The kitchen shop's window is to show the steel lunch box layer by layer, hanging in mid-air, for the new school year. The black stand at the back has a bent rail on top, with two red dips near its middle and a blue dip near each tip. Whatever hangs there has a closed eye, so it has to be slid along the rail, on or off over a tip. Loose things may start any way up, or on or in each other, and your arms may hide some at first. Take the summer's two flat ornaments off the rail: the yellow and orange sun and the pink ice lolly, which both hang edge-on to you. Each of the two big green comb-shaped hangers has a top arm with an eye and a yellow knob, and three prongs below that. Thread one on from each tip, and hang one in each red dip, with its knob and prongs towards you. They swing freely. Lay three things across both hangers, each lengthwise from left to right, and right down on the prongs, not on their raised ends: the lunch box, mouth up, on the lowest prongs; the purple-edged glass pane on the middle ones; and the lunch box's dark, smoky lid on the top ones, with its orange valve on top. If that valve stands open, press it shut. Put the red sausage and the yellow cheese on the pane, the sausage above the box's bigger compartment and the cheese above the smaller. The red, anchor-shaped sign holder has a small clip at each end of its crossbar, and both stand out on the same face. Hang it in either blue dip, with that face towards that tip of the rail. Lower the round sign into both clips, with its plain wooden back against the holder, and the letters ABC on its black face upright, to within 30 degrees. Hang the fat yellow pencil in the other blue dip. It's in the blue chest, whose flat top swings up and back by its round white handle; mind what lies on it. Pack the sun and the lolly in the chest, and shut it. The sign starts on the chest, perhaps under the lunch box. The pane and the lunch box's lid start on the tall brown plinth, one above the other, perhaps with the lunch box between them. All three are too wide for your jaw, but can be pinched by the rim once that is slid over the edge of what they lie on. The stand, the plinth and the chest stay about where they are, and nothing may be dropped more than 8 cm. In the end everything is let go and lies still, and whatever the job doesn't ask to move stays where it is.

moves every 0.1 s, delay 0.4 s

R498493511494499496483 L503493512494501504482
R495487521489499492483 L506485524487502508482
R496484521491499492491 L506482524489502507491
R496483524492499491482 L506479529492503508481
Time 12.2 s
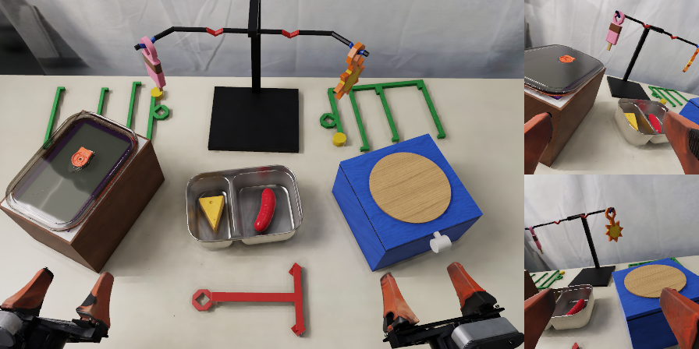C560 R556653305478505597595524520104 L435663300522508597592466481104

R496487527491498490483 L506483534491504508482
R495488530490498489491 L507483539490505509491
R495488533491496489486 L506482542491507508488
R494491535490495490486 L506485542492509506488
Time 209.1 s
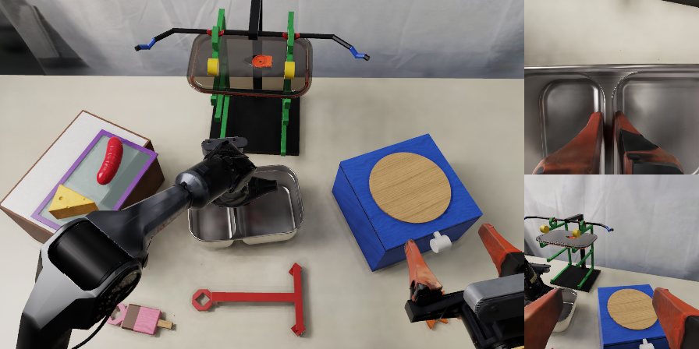C560 R558630308483516597598497518090 L488702352498595531599497513012

L498501501
L498501501
L499501501
hold
hold
L500501500500500500514
L500501500500500500510
L500501500500500500507
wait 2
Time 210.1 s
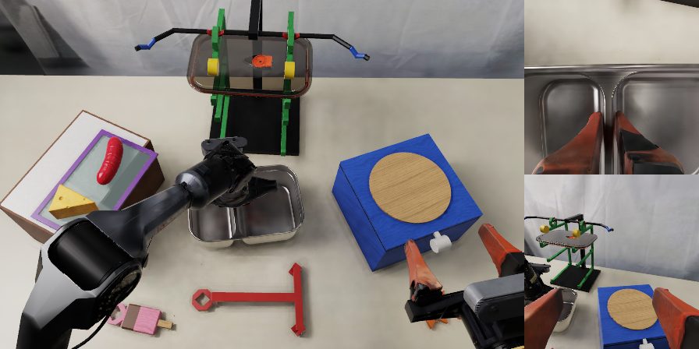C560 R558630308483516597598497518090 L488702352498595531599497514013

hold
L502485496
L503469492500501498500
L502459489
L503453488
L504466490
L503481493
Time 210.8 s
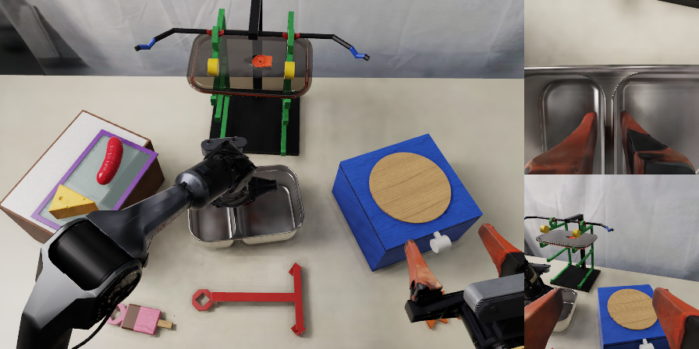C560 R558630308483516597598497518090 L487701352498595531599498515022

L501494495
L501499497499500500500
L500501497
L500500497
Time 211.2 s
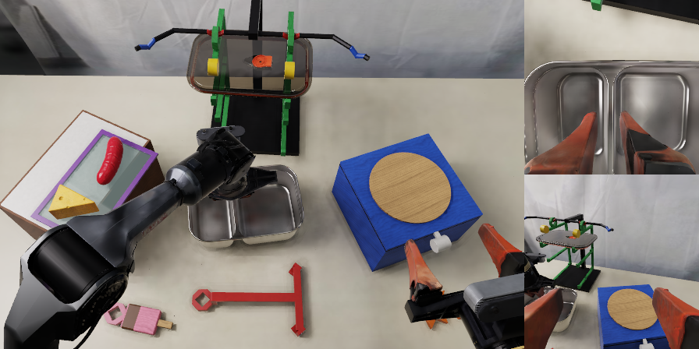C560 R558630308483516597598497518090 L487690350498595531599497515022

L501500497
L501500497
L500500497
L501500497
L501500497
L500500497
L500500498
L500500498
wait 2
L500511503
L500520507500500501500
L500520507
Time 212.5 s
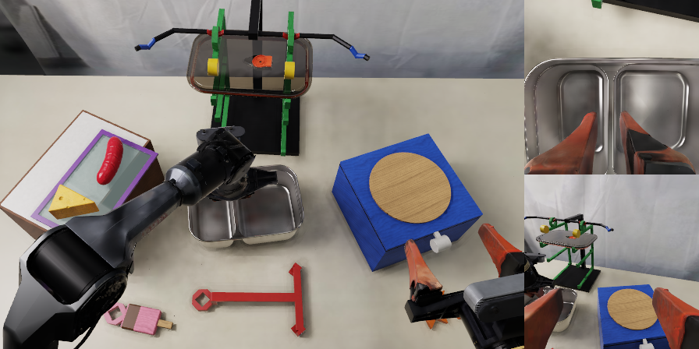C560 R558630308483516597598497518090 L487690350498595531599497515022

L500522508
L499521508
L500519509
L499515508
L498513508
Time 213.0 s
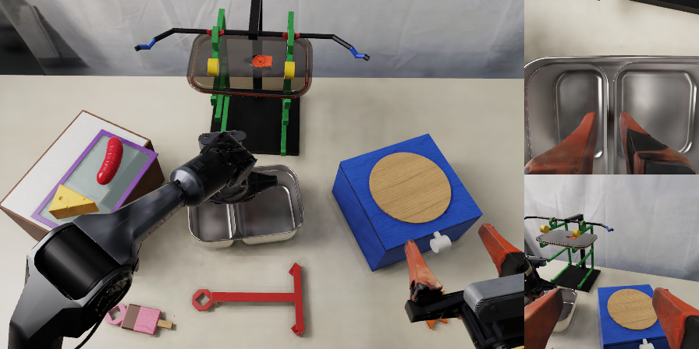C560 R558630308483516597598497518090 L487695350498596529599498515022

L498511507
L497511508
L497511508
L497508507
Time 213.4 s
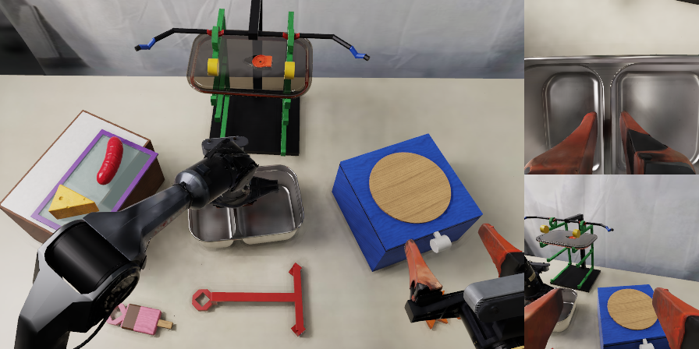C560 R558630308483516597598497518090 L488700350498596529599498514022

L496505506
L498501505502500500478
L501498505502500500478
L501497505502500500488
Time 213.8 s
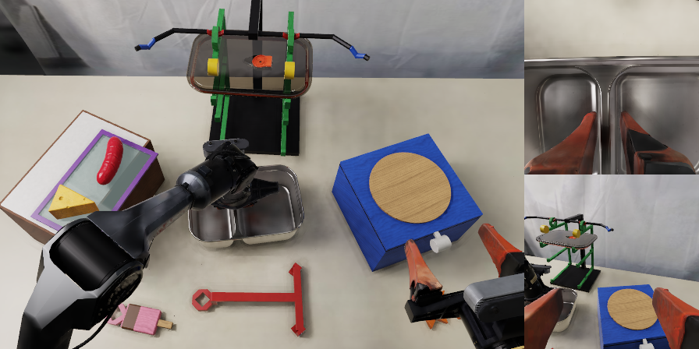C560 R558630308483516597598497518090 L488702351498596529599498514022

L500498505502500500487
L500498506502500500487
L499498506
L500498506
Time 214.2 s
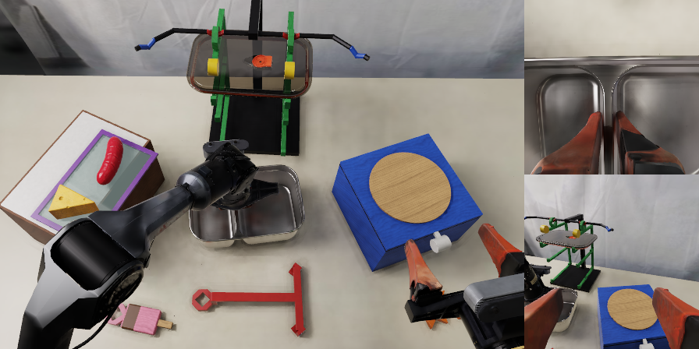C560 R558630308483516597598497518090 L488703351498596529599498514013

L500498506
L500498505
L500498505
L500498503
L501499503
L501499502
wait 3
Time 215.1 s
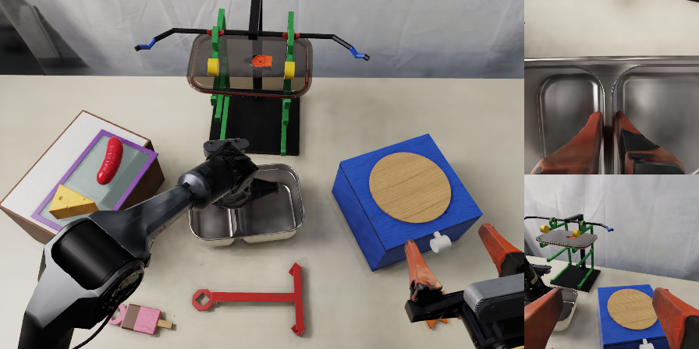C560 R558630308483516597598497518090 L488702352498595530599498513013

L501488500
L502476499500500498490
L501470499
L500467498
L500474498
L500482497
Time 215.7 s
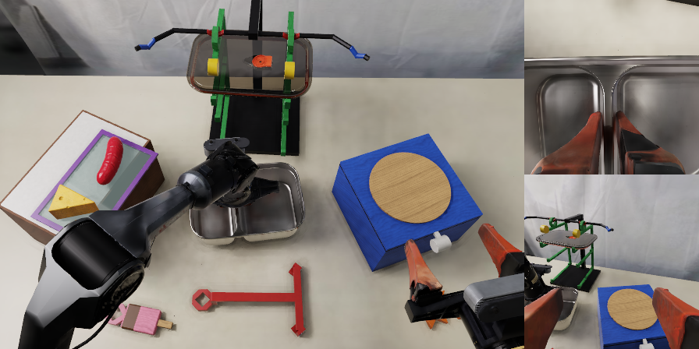C560 R558630308483516597598497518090 L488702352498595531599498513013

L499492497
L499497498499500500490
L498498498
L499497497
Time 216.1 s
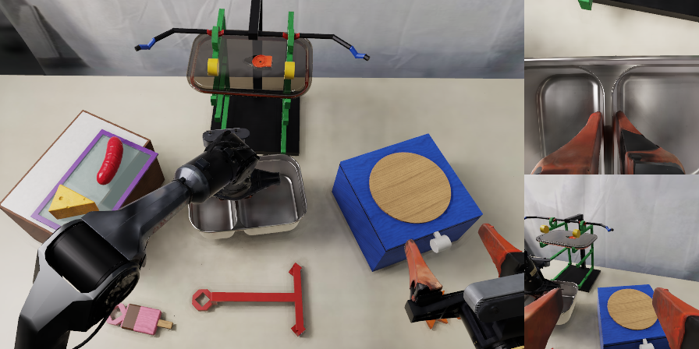C560 R558630308483516597598497518090 L489695353498595531599498513013

L499497497
L499497497
L499497497
L499497497
L499497498
L499497498
L499497498
L500497499
L500498500
hold
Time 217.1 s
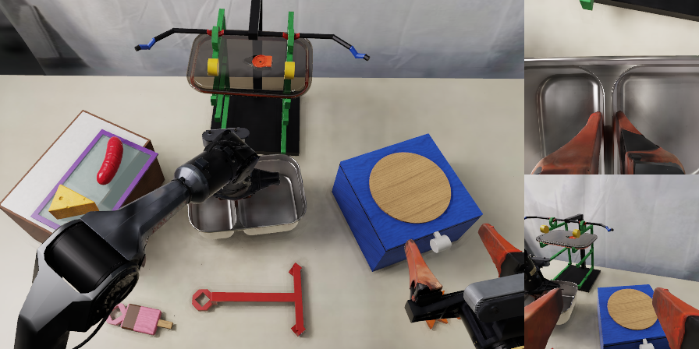C560 R558630308483516597598497518090 L488695352498595531599498513013

hold
hold
R491509506496497506500 L494496489498496495490
R483519512492495512500 L489491479496492491490
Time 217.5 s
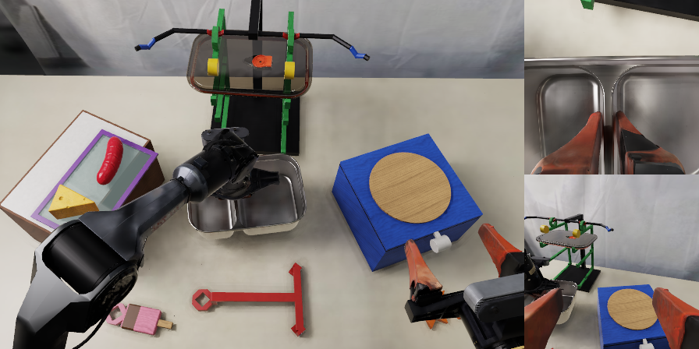C560 R558630308483516597598497518090 L488695352498595530599498513013

R476526516489494517500 L486487473495489487490
R473530517487494520500 L487485473496488486490
R471530515487494520500 L488485473496487485490
R470529514487494520500 L488485472496487485490
R467529511488494520500 L488486472496487486490
R466529509487494520500 L488486473496487486490
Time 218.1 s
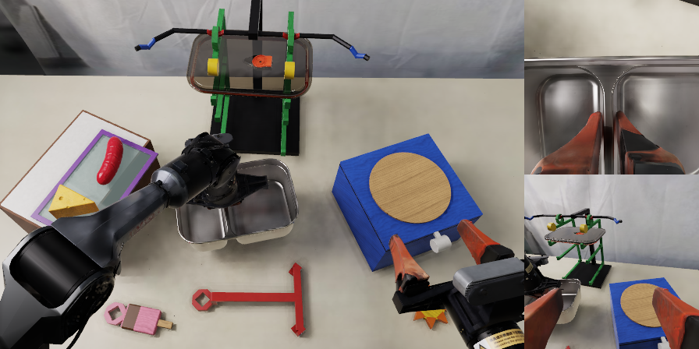C560 R553635312476522595597510522090 L484691345504597525597491521013

R477519505491497514500 L494491483498491490490
R476518503491497513500 L499496494500495494490
R471520503490496514500 L503499501501498497490
R475518502492497511500 L503500503
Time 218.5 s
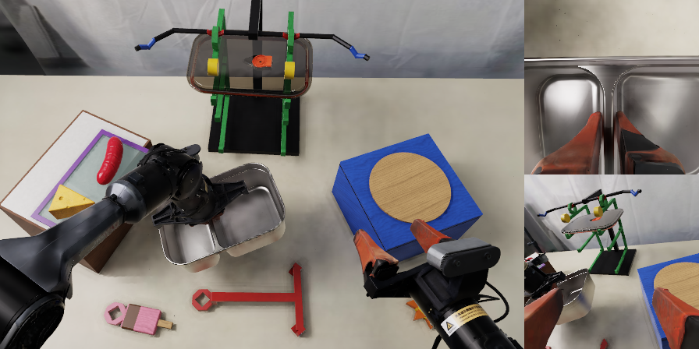C560 R542644316464529588591533526090 L478686334514597521591479535013

R474519500491497512500 L503500503
R470520498490496513500 L503500503
R474518498491497511500 L502500503
R473518497490498512500 L501501502
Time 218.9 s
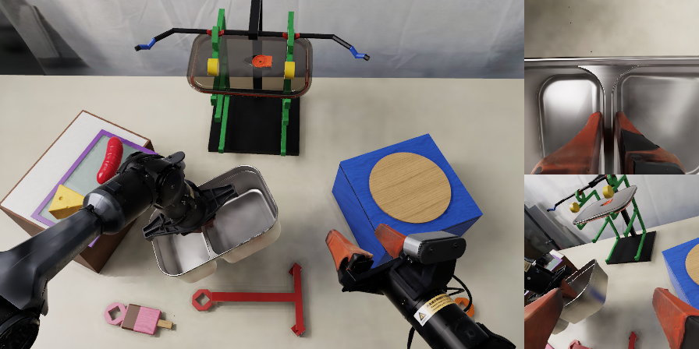C560 R532650317454532583583549527090 L477684330519596520588474541013

R469519495490497513500
R473517495492497511500
R472518494490498512500
R469520494490498512500
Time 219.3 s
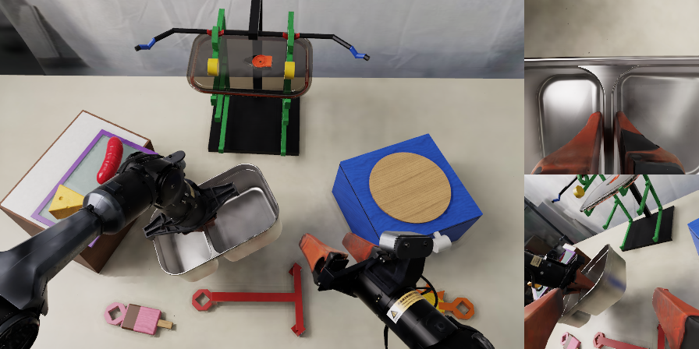C560 R523655317447534577574563523090 L477684331520596521587473541013

R473517494491499511500
R473518494490501512500
R471520494489502513500
R475516495491503512500
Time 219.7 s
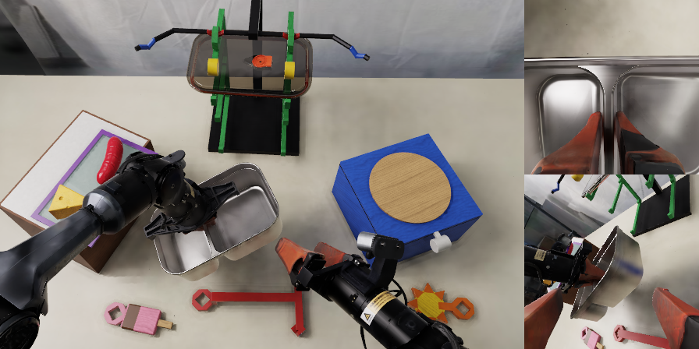C560 R513661316440535572565574518090 L478684331520596522587472541013

R474515496492505513500
R474512497493505513500
R475512498494506512500
R483507499496504509500
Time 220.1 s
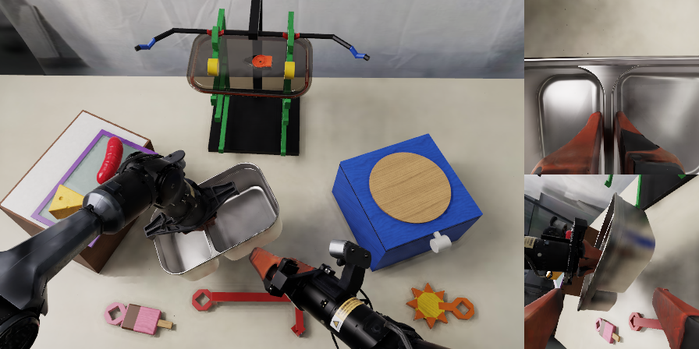C560 R503669314436537567556583508090 L478684331520596522587472541013

R486505499497505508500
R488505499498504507500
R488505498498504507500
R490504499499504506500
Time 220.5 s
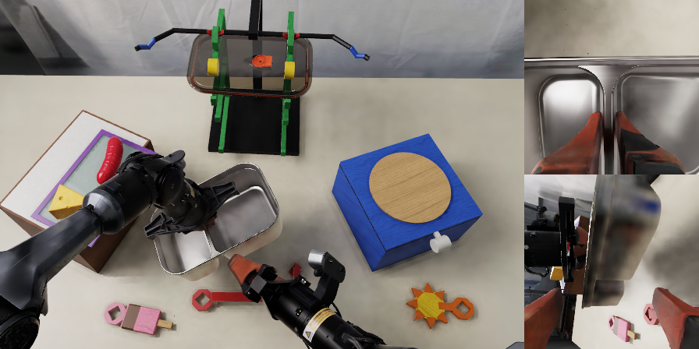C560 R494674312434534567545589498090 L478684331520596522587472541013

R492503499499504506500
R493503499499503505500
R494502499499503505500
R493502499500503504500
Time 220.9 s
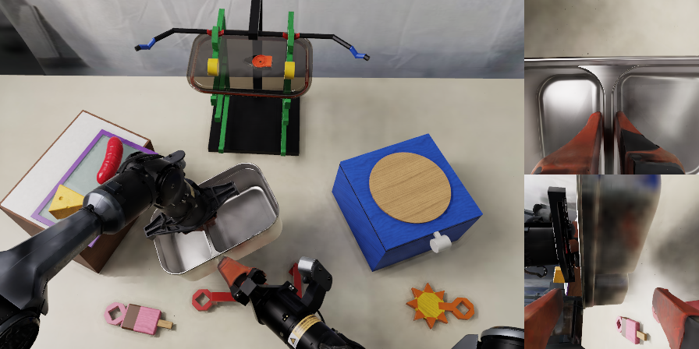C560 R490676311435532569539592494090 L478684331520596521587473541013

R495502499500503503500
R497501500
hold
hold
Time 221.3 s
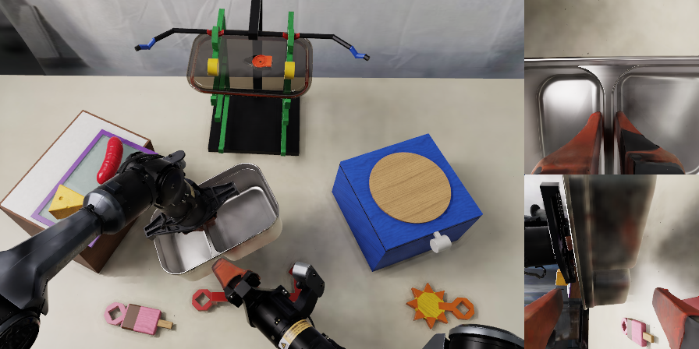C560 R488678311436529571534594492090 L478684331520596521587473541013

hold
hold
hold
hold
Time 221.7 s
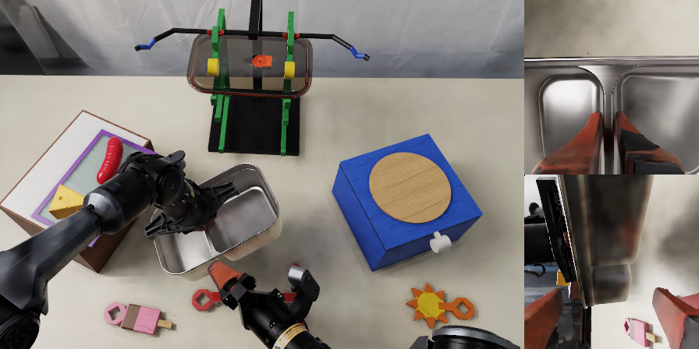C560 R486678311436529571533594491090 L478684331520596521587473541013

hold
hold
R495503506
R489507512499499500500
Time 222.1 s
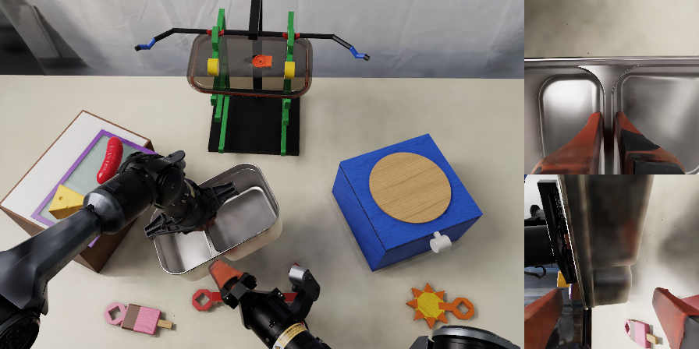C560 R487678311436528572532594491090 L478684331520596521587473541013

R485507515
R484506515
R489505510
R491506509
R492506508
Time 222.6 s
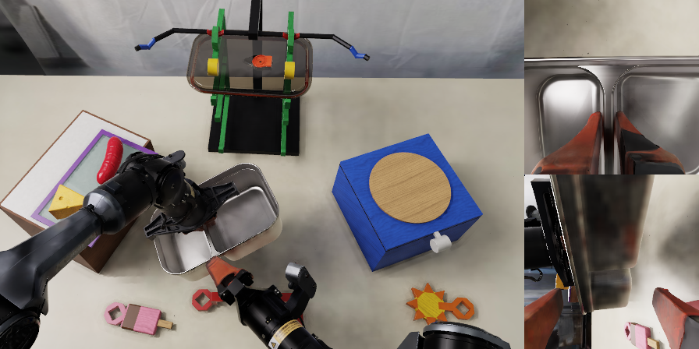C560 R485679313437528572532594491090 L478684331520596521587473541013

R493506507
R494506506
R495505506
R494505506
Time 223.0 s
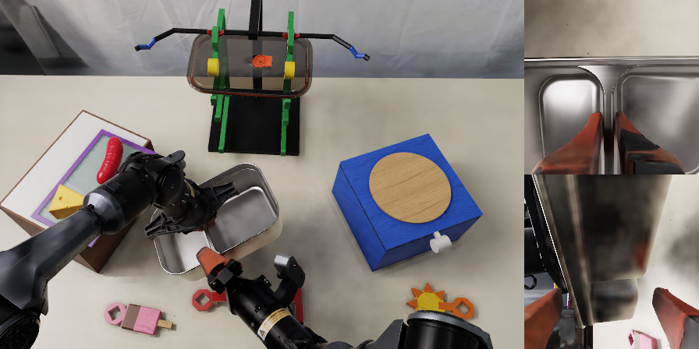C560 R481680317436528572531595491090 L478684331520596521587473541013

R495505506
R496504504
R498503502
R499501501500500499469
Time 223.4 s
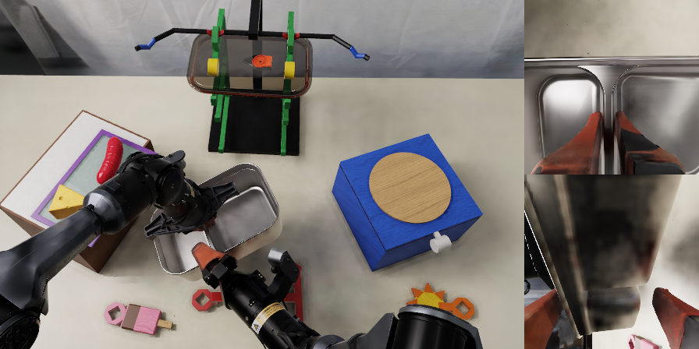C560 R479681319436528572531595491090 L478684331520596521587473541013

R500499500501500500469
R500499500501500500483
R500499500501499500495
R500499500501499500495
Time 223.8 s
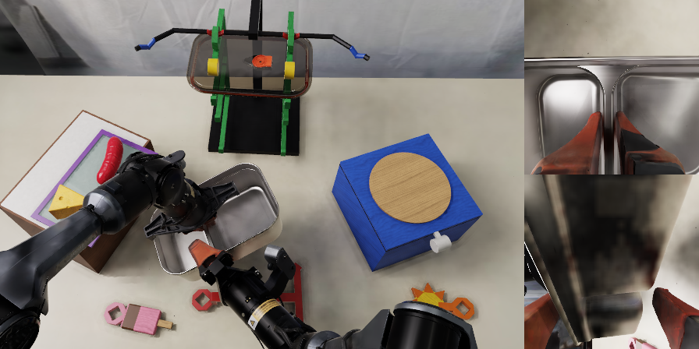C560 R478681320436528572531595491083 L478684331520596521587473541013

R500499500501500500495
R500498500501500500505
hold
R500498500 L500500500500500500517
R500497500 L500500500500500501517
R500497500 L497486498500500501513
R500496500 L493472496
R500496500 L490461493
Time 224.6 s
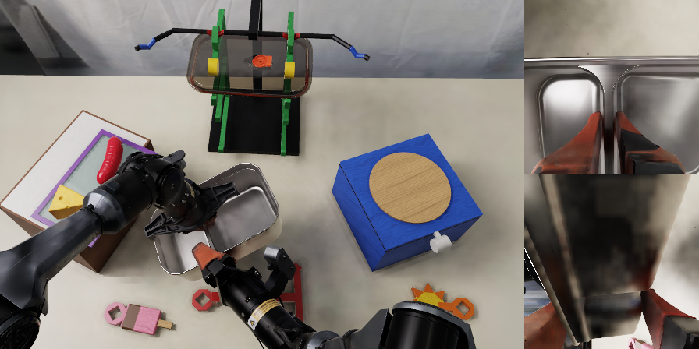C560 R478681321436528572531595491065 L478684331520596521587473541014

R500496500 L487455491
R499496500 L488465492
R499496500 L479473491507504503518
R500496501 L471479490514507504518
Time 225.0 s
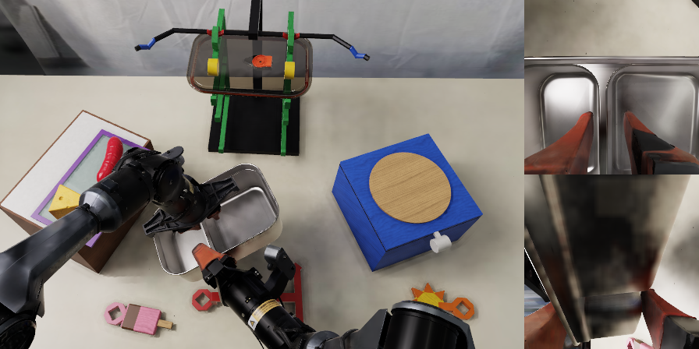C560 R478682320436528572532594491065 L478679331521595522586471542029

R503494516500506505500 L464480490520510505522
R507493530498513509500 L462480493522511506514
R506494529499512508500 L473486496516508505507
R507496534498515509500 L474486496516508505500
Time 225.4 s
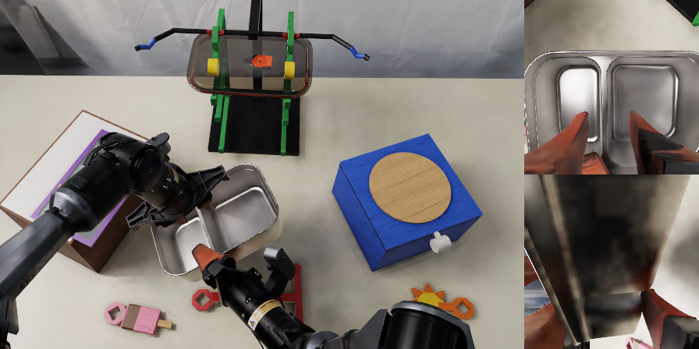C560 R478682320436528572532594491065 L474668329521594525587470540041

R508498538498517510500 L471484494518509505500
R509498544498520512500 L465479491522510507500
R511499546498521513500 L464477490524510508500
R512499546498522513500 L465476488524508508500
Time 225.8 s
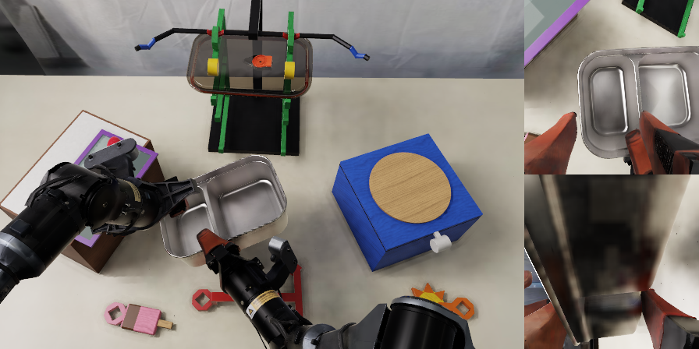C560 R480680327442526577525596487065 L463662326521588542590466526059

R513498546498522512500 L467476487524507508500
R509499532498515508500 L470477485524507509500
R506500518499508504500 L472477484524506510500
R502503507 L475477483524505510500
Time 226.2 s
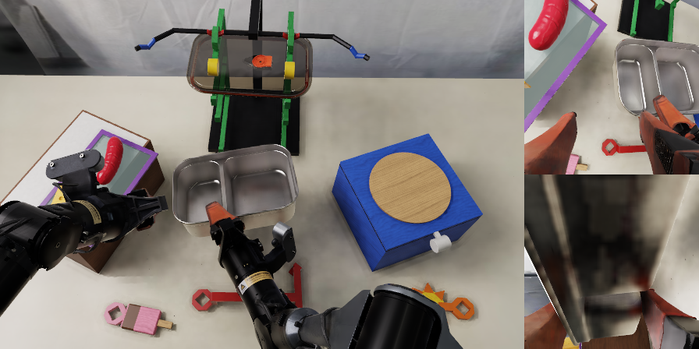C560 R483679340457522587511598481065 L453656322522577559593466510059

R499504503 L477477482524504510500
R499504503 L480478481524504511500
R499504503 L483479481524504511500
R499503502 L489486487516503508500
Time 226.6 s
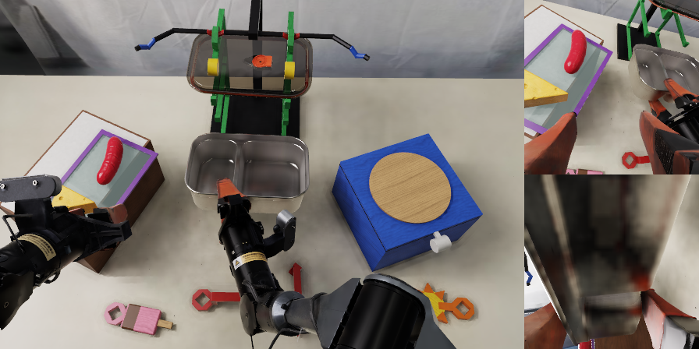C560 R486678350469520593498598479065 L443649317522561577596471496059

R499501502 L492486488515502507500
L495488488514502506500
L495488488514502506500
L496492492510502505500
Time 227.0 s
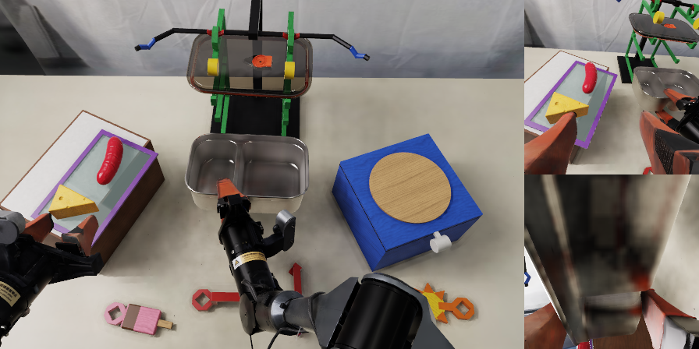C560 R486679350470520593499598478065 L436642311520540590598483486059

L497494493508502505500
L497495494508502505500
L497494494508502505500
L498494494508502505500
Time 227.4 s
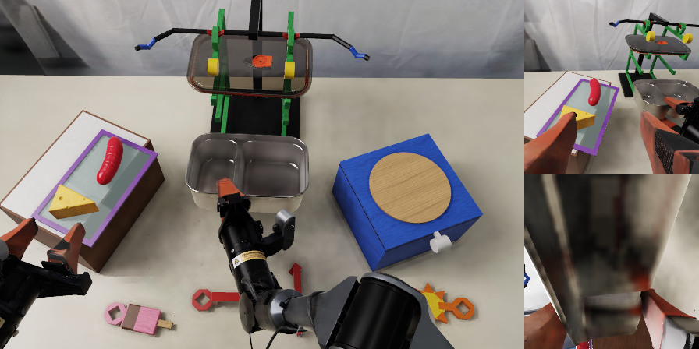C560 R486679350470520593499598478065 L434638308519527594598490483059

L498494494507502504500
L498495494507502503500
L498496495506501503500
L499498497504501502500
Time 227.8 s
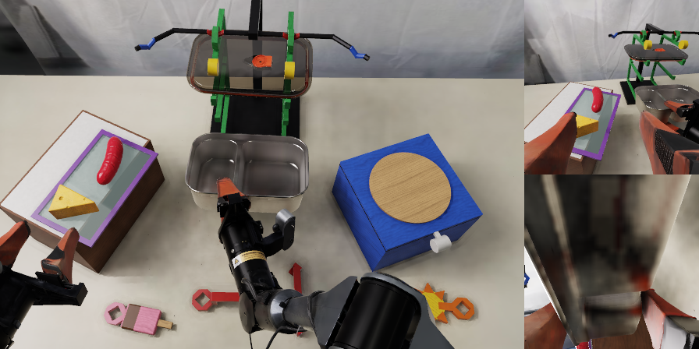C560 R486679350470520593499598478065 L433636306519520596598495481059

hold
hold
hold
hold
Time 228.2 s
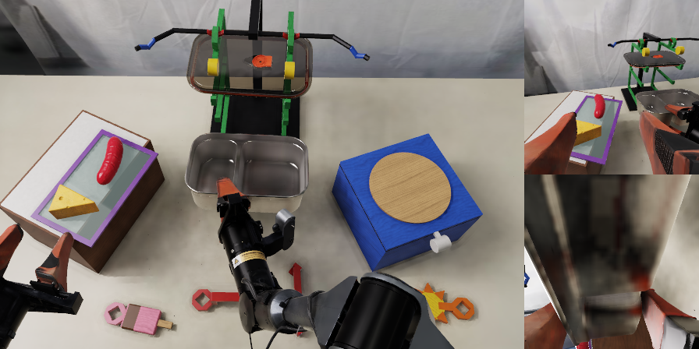C560 R486679350470520593499598478065 L432634304520513597598499480059

hold
hold
hold
hold
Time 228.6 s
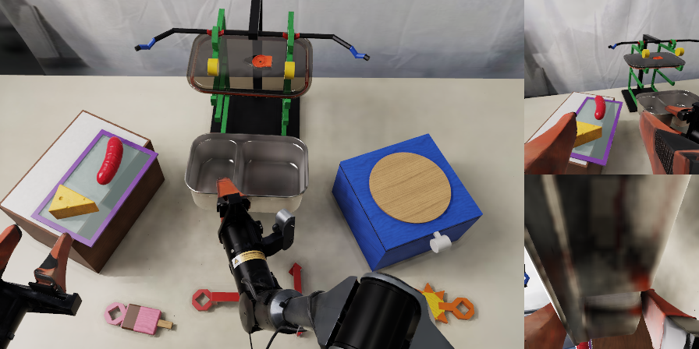C560 R486679350470520593499598478065 L432634304520513597598499480059

hold
hold
R499502504
R498503507500501499500
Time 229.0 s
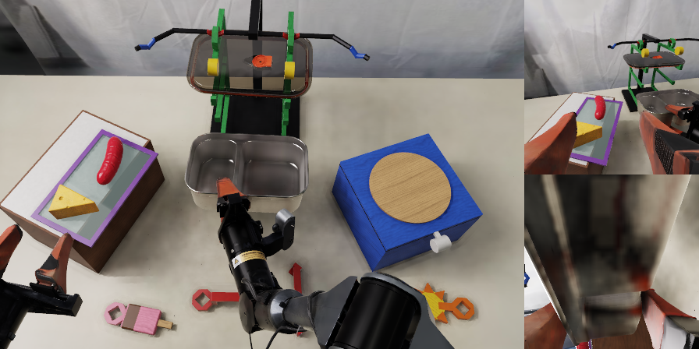C560 R486679350470520593499598478065 L432634304520512597598500480059

R498503512500501500500
R499503514
R500503516501500501500
R501503517
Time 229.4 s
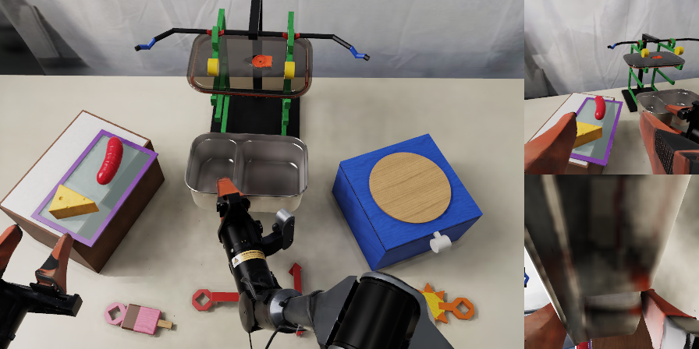C560 R486679351470520593499598478065 L432634304520512597598500480059

R501501517502500501500
R501499517504500502500
R501500518505500502500
R501501519505500502500
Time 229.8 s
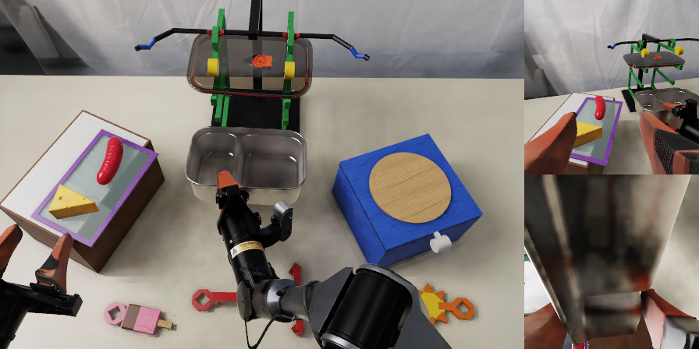C560 R486681356470520593499598479065 L432634304520512597598500480059

R502500522505501502500
R502499523506501502500
R502498524506501502500
R502497524506501502500
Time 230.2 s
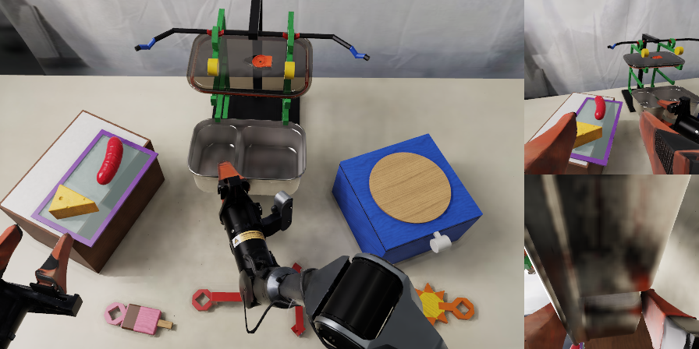C560 R486682362470518594500598481065 L432634304520512597598500480059

R501498524505500501500
R501499524504500501500
R501499524504500500500
R501498524504500500500
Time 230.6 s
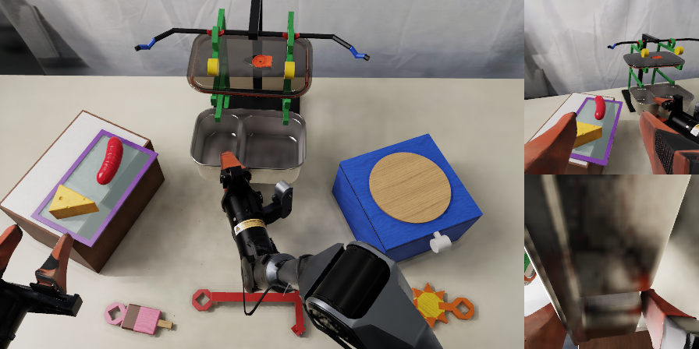C560 R486684369470514595500599486065 L432634304520512597598500480059

R500498524504500500500
R501497524504500500500
R501496523504500500500
R501496520503500500500
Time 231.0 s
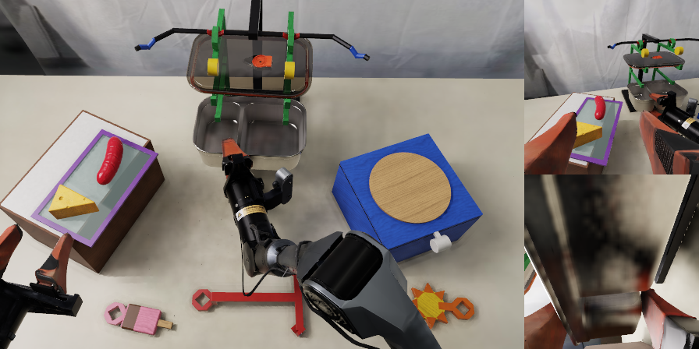C560 R487685377470510595500599490065 L432634304520512597598500480059

R500495516
R500495513
R499495511502500500500
R499495510
